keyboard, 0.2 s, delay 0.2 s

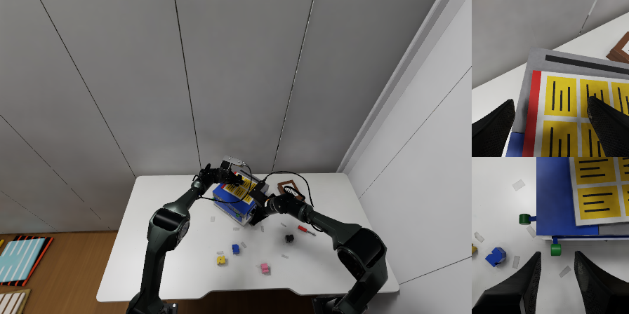R 95 831 437, -38 88 29, 62 1 78, 36. L 4 824 615, 40 74 54, 87 -11 -48, 76. Camera 985, 1 74 67, 100 -2 0

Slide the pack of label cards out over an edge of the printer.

R> x1 L> d1 f5 s1 x1
